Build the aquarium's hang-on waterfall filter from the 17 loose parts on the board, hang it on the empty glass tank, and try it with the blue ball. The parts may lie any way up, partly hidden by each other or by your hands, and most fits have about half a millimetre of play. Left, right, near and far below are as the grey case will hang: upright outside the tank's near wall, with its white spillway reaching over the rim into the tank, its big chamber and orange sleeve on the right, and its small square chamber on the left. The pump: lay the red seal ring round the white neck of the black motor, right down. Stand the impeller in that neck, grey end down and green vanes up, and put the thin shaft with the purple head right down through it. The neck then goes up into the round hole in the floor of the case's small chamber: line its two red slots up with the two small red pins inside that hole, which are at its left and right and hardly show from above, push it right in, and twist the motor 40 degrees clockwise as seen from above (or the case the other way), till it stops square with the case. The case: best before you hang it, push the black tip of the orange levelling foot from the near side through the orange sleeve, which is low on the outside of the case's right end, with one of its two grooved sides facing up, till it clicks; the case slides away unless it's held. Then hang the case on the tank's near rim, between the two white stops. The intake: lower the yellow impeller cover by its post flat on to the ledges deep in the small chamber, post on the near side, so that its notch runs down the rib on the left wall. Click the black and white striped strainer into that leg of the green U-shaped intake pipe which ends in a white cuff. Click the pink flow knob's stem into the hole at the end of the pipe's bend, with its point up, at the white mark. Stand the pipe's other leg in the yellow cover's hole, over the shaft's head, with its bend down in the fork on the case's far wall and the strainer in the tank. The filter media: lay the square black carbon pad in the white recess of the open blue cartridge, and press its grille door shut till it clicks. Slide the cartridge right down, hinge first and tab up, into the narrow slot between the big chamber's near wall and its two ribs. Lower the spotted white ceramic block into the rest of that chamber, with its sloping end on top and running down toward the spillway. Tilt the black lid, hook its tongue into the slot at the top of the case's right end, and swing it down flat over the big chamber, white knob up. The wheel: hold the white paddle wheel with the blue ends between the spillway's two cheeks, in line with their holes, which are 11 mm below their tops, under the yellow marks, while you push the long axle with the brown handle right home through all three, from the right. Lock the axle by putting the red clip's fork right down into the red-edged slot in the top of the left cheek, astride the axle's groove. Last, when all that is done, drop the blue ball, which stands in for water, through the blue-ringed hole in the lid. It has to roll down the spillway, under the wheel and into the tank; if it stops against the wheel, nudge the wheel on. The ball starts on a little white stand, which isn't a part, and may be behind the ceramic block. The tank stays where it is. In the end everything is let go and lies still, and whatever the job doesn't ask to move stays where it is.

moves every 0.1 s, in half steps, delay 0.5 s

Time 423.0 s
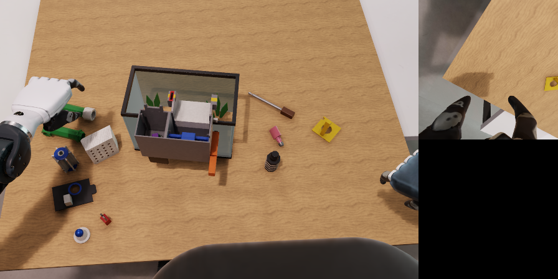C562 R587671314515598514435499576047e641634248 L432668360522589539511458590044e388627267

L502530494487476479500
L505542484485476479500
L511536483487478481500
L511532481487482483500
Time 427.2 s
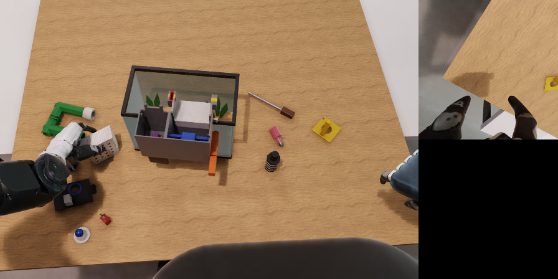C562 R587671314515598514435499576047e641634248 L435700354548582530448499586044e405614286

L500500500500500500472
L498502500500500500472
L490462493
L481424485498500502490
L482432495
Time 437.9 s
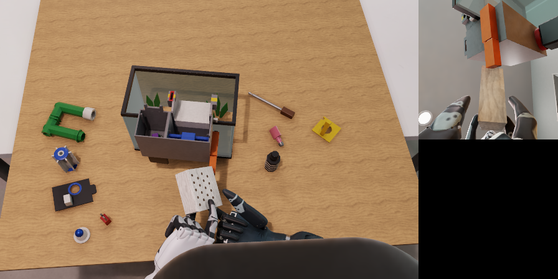C562 R502681316443437552426567500047e601686264 L496677310512515598574433501033e433702218

R496502498
R496502498
R496502498
R496502498
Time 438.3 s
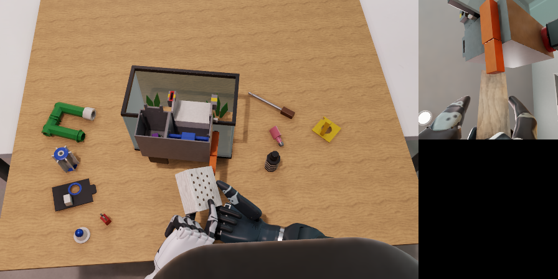C562 R499678318443436552426567500047e599686268 L496676310512515598574433501033e433702218

hold
R498500500500500498460
R500500500500500498460
R502498500500500500471
R502498500500502500471
R502496500500502500471
hold
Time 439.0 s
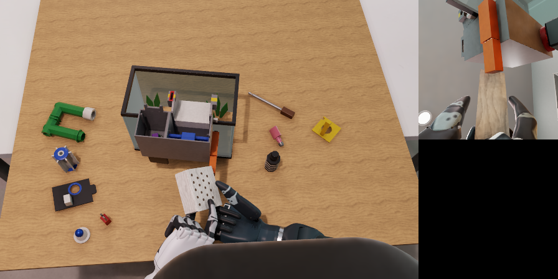C562 R499678318442437552426567500040e598686268 L496676310513515598574433501033e433702218

hold
hold
hold
L500500502500500500525
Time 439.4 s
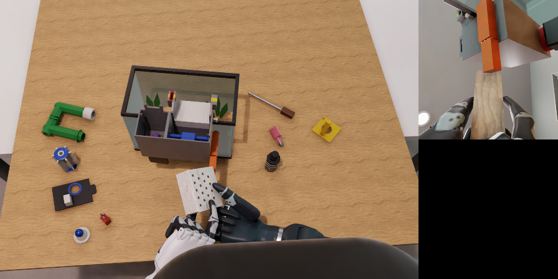C562 R499678318442437552426568500033e598686268 L496676310513515598574433500033e433702218

L500500500500500500525
L500500500500500500517
L500500500500500500505
hold
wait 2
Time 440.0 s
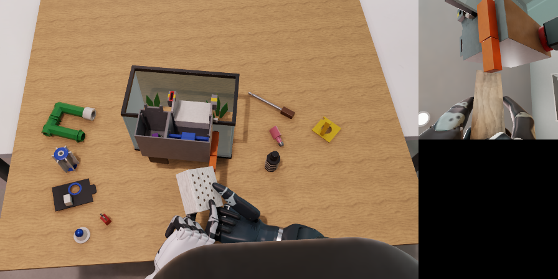C562 R499678318442437552426568500033e598686268 L496676310513515598574433500040e433702218

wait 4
L495498482
L494496468
L492498465
L495502478
L495502482
L497498480e508498472
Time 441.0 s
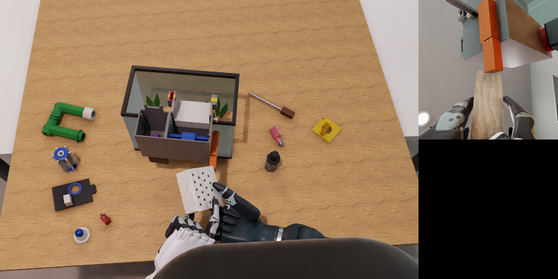C562 R499678318442437552426568500033e598686268 L496676309513515598574433500048e433702217

L497498480e510498473
L497500482
L499500484
L499498484
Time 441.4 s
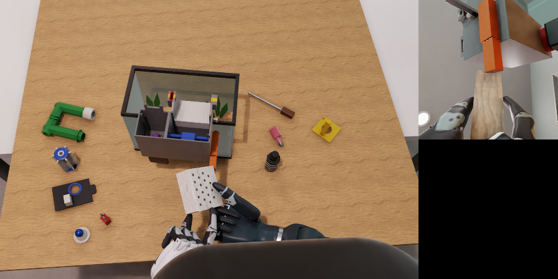C562 R499678318442437552426568500033e598686268 L495675305513515598574433501049e432701212

L499498484
L499500488
L500502494
hold
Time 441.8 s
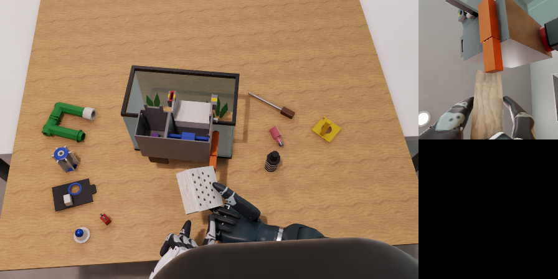C562 R499678318442437552426568500033e598686268 L494675301512515598574433501049e433700208

hold
hold
hold
hold
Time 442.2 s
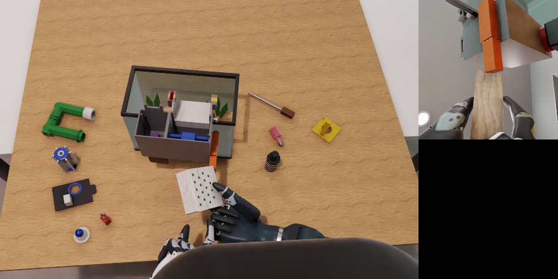C562 R499678318442437552426568500033e598686268 L494675300512515598574432502049e432700206

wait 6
L472510492492498507496
L445522485485498515500
L431530480483496519500
R498482506508498493490 L429532484483496521500
R497464510517498485490 L429532488481496521500
R499450514523498483490 L430530492483496521500
R499446516525496483490 L430528496483498521493
R499448516523496481490 L428530500483498521493
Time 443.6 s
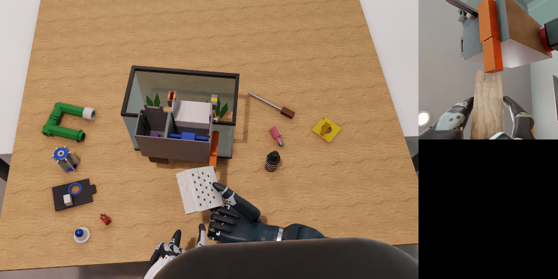C562 R499678318442437552426568500033e598686268 L488677297511521597578437505049e426696203

R499450516523498483490 L428528504485496521500
R499448516523498483490 L429530510485496521495
R497452514523498483490 L429530516483496521495
R497450516525498483490 L427528520483496521500
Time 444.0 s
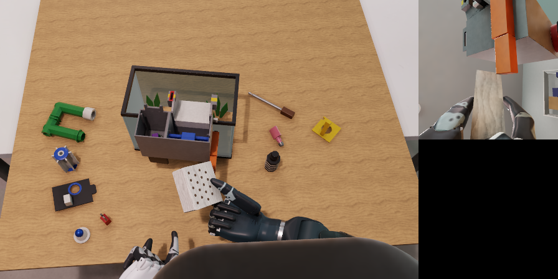C562 R498673319435439545433574505033e600682272 L475682295505533594585449513047e413688200

R497452516523498481490 L428522526487498521500
R497454516523498481490 L430522530487498521500
R497454514523498483490e500460530 L434520530487498519500
R497458514523498483490 L436518534487496517495
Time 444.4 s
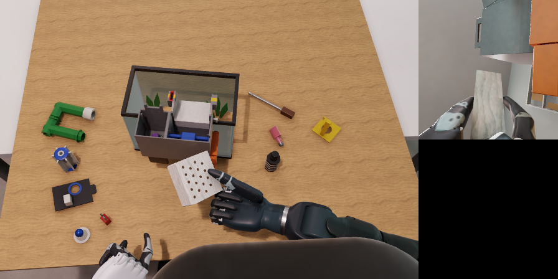C562 R497665321427442535443581514033e601675280 L462688296499543590590462520039e402679200

R495458512523496483490 L434518538487496517495e459448548
R495460510523494481490 L435516540489498517500e459446552
R497460512525496481490 L437516542489498519500
R497460512525498481490 L439516546489498517500
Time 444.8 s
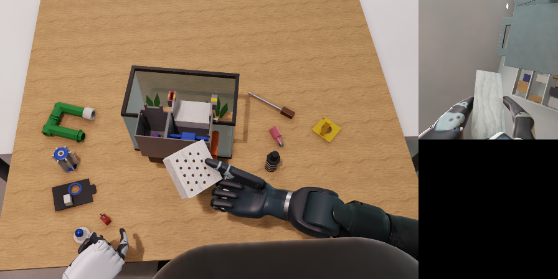C562 R496658323419448526453585525033e602667286 L449693300491552585594476524038e393670205

R495464512523498483490 L445514545489498515500
R495464512523496483490 L445512549489498515500e479460557
R495466512521496481490 L447510551489498513500e480456563
R497466514523498481490 L445506555491498515500
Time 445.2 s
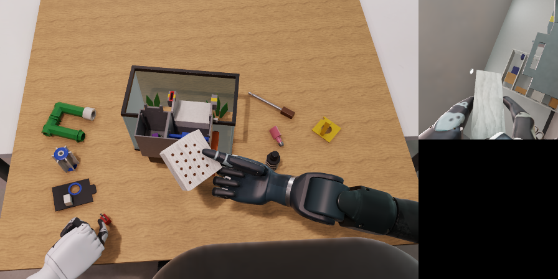C562 R495652325412455518463586536033e602660292 L436698306483559579595490528033e386661212

R497464518527498480490 L468496540497500510500
R495464520530496476490 L493492520
R493462520532496474490 L504496504e491474517
R493458520534496474490 Le491470517
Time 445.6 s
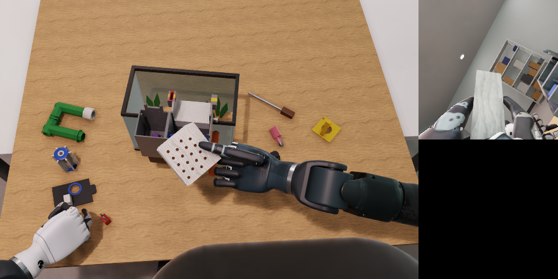C562 R494647326407464509473584547033e601651296 L425704314475564573595502531033e383656221

R491462517534496474490 L496496504
R491466519534496474490 L498494506
R491468519534496474490e485414515 L500496504
R493470520532496474490e483408511
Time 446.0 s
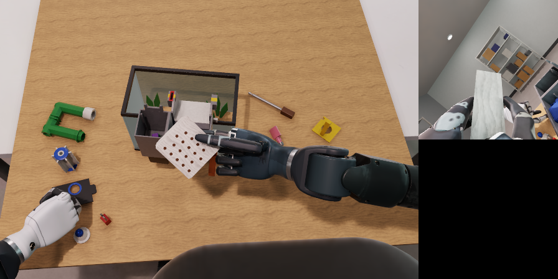C562 R494643329402479502484578560033e600641300 L419704319471564571595508531033e381652227

R493464520534496474490 Le495482510
R493460522536496476490 Le495482512
R491476519534496474490 L498496502
R491484517532496474490e474420500 L498496504
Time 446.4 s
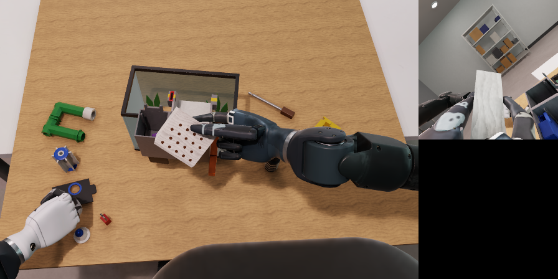C562 R492640332400499496496566575033e597630304 L419704319472564571595509530033e380649229

R487486515532494474490e470416498
R487472515536494476490
R483472517536494476490
R485494515530494474490e460440498
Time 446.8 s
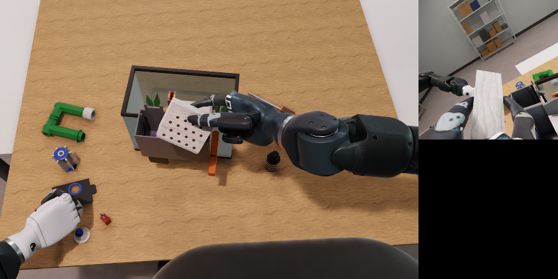C562 R492637336402519495505548587033e594616305 L420704319472565571595508530033e379647230

R487500515530494474490e458438495 Le498490506
R483488513534494474490 Le498488508
R482490507525496485490
R488508503512496493490
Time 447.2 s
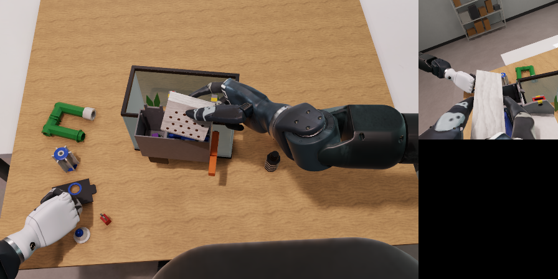C562 R491637339407538498509527596033e589604305 L420704319472564571595508530033e379646230

R494518502504498494490e476474497
R498518502502500496490e474468494
R490500501506498496490
R488496499508496498490
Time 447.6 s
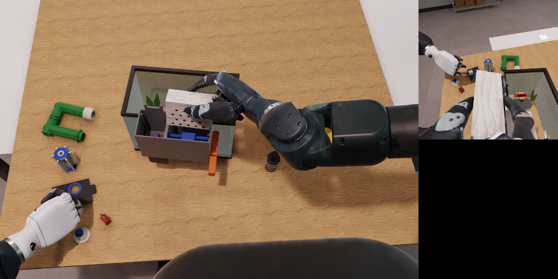C562 R490639343416554505509506599033e582596305 L420704319472565571595508530033e379645231

R492508502506498498490
R496510502e478480497
R496504502e480476495
R494492500
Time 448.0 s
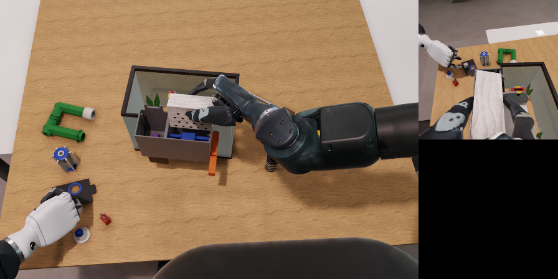C562 R490644344419558506510503599033e579593305 L420704320472564571595508530033e379645231

R496492498
R498496500
hold
hold
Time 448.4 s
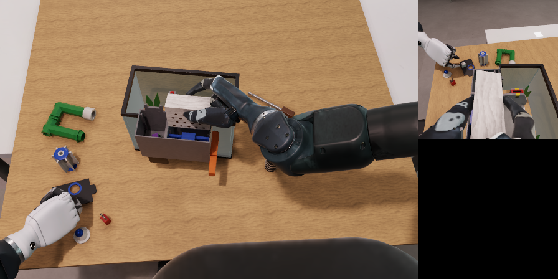C562 R489645344419558508509500600033e576592305 L420704320472564571595508530033e379645231

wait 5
R498504502502500500490
R498508504
R500512504
R504510506e492498502
R504508504e492496500
hold
hold
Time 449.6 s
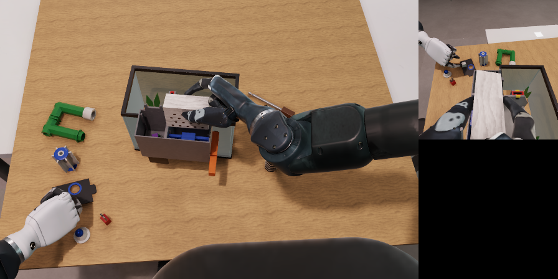C562 R489645344419558507508499600033e575590305 L420704320472564571595508530033e379645231

hold
hold
hold
hold
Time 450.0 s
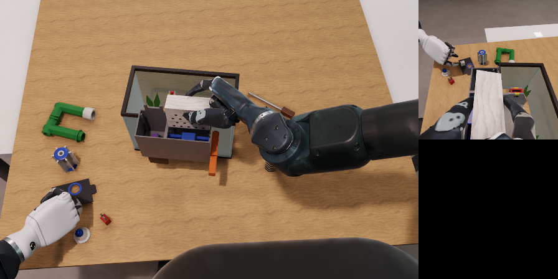C562 R489647345419558508508499600033e574590305 L420704320472564571595508530033e379645231

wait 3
R500506500
R500512500500502500490
R500514498
R500516496
R500516498
R500516498
R502518500
R500500500
R500500500500500500490
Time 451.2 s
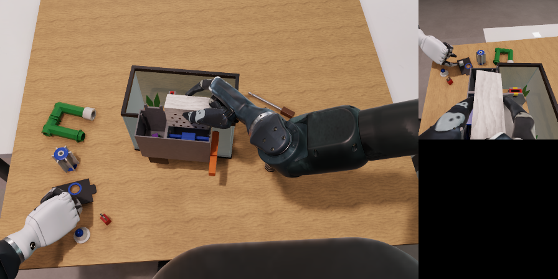C562 R489647345419558509509498600033e573590305 L420704320472564571595508530033e379645231

hold
R502504500
R502504498
R504504498498498500490
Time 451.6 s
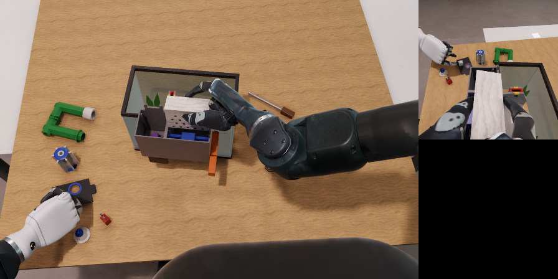C562 R489648345419558509509497600033e573591305 L420704320472564571595508530033e379645231

R504508498
R502512498
R502514500
R502518500
R500500500500500500490
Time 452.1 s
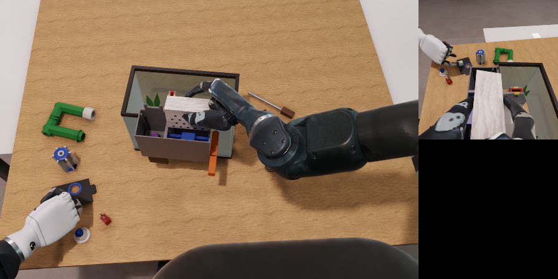C562 R489648345419558509509497600033e573591306 L420704320472564571595508530033e379645231

hold
hold
hold
R502500498
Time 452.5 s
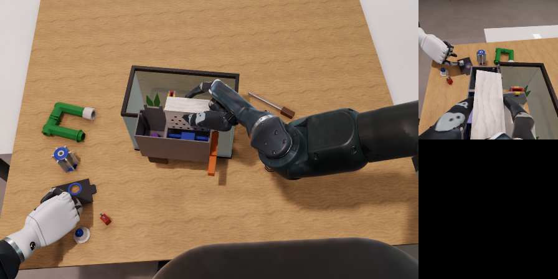C562 R489648345418557509508497600033e574592306 L420704320472564571595508530033e379645231

R504498498498502500490
R502498498
hold
hold
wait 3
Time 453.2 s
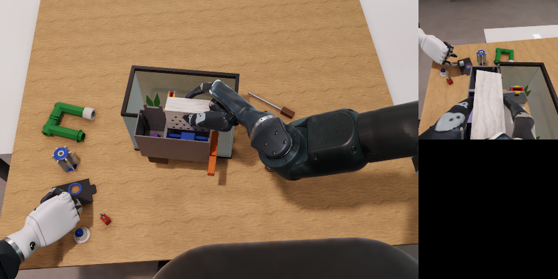C562 R489649345418557509509498600033e574592306 L420704320472564571595508530033e379645231

hold
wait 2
R500506500
R500512498
R500518498
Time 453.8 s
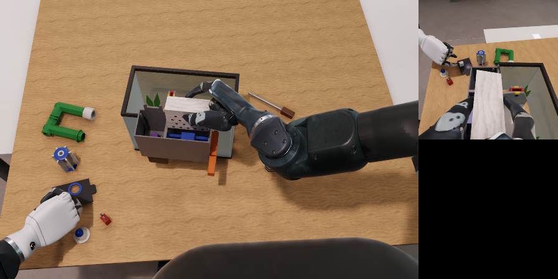C562 R489648345418557509509498600033e574592306 L420704320472564571595508530032e379645231

R500516500
R500518500
R502520500
R500518500
R502518502
R500520500
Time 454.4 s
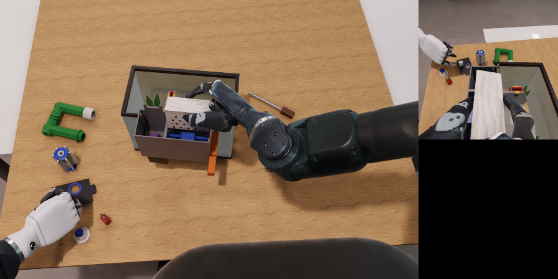C562 R489649344418557509509497600033e573593306 L420704320472564571595508530032e379645231

R500520500
R500520500
R500522500
R500518500
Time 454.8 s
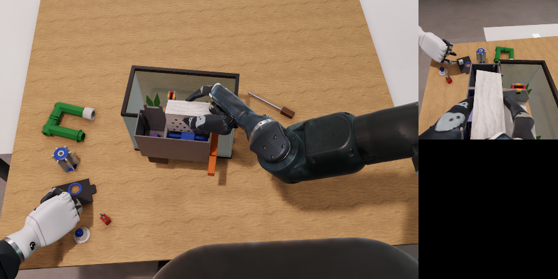C562 R489651344418557509509497600033e573594307 L420704320472564571595508530032e379645231

R500520500
R500520498
R500518498
R500520498
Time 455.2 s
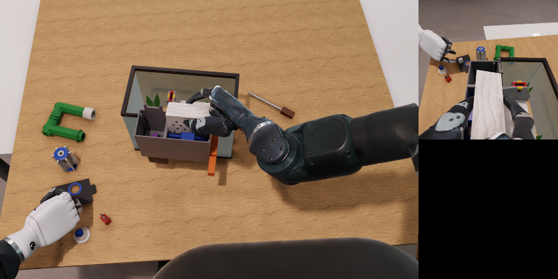C562 R489653345418557509509497600033e573596307 L420704320472564571595508530032e379645231

R500522498
R500520498
R500520498
R500522498
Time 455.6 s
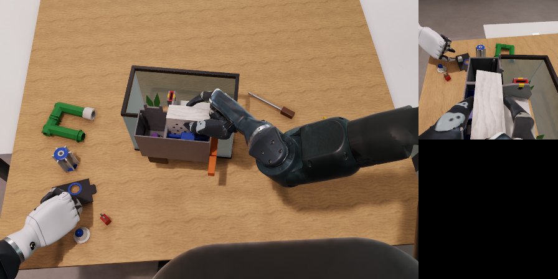C562 R489656345418557509509497600033e573598308 L420704320472564571595508530032e379645231

R500520498
R500522498e490504503
R500522498e490506503
R500520498
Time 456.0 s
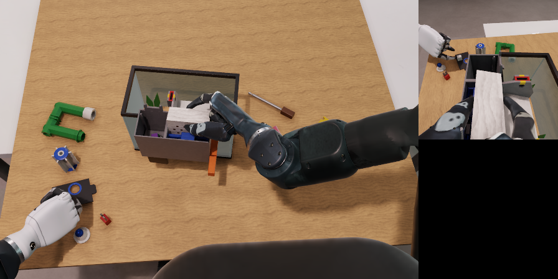C562 R489658345418557509509497600033e572599308 L420704320472564571595508530032e379645231

R500516498
R500510498
R500508498
R500508498
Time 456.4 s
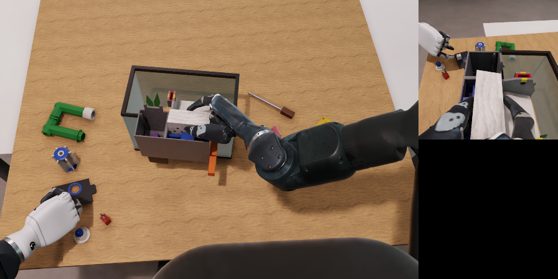C562 R489660345418557509509497600033e572600309 L420704320472564571595508530032e379645231

R502506498
R502504498
hold
hold
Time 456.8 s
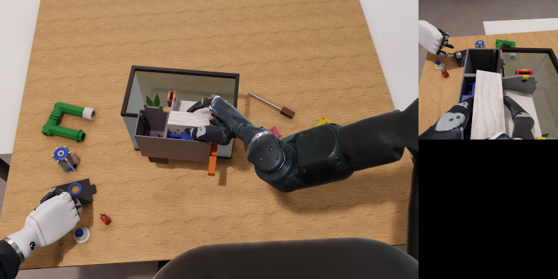C562 R489662345418557509509497600033e571601309 L420704320472564571595508530032e379645231

hold
hold
hold
R500500500
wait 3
R500500500500500500516
R500500500500500500516
R500500500500500500512
R500500500500500500505
hold
hold
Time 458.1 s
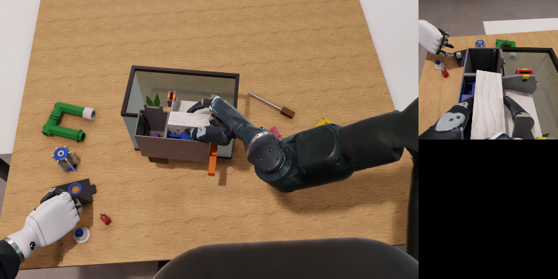C562 R489662345418557509509497600033e571601309 L420704320472564571595508530032e379645231

hold
hold
hold
hold
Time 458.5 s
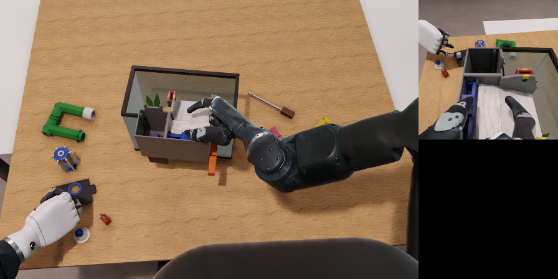C562 R489662345418557509509497600040e571601309 L420704320472564571595508530032e379645231

hold
R506458500502498498500
R512418503502498496500
R537426516511492487500
R559454526517484477500
R549484521511492483500
R549494523511494483496
R555508517511486477500
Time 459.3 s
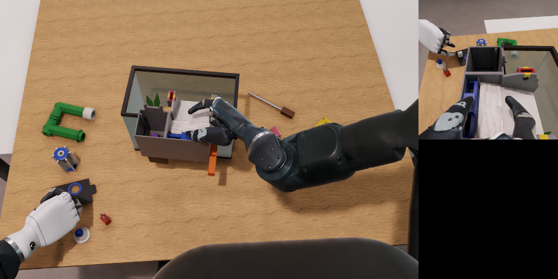C562 R490660344419558507509499600040e572599308 L420704320472564571595508530032e379645231

R547504517509492483500
R549502521509492483500
R555510519511484477500
R547506519509492483500
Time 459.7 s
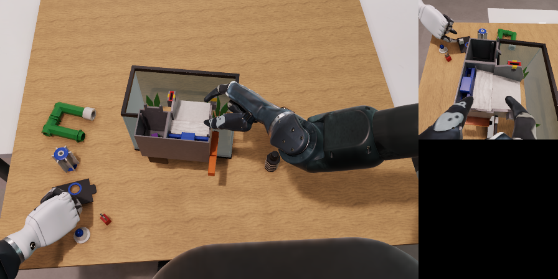C562 R499655347427568505499492600040e578590304 L420704320472564571595508530032e379645231

R549508519509494483500
R555514517512484475500e511486491
R545508517509490483500
R543504519509492485494
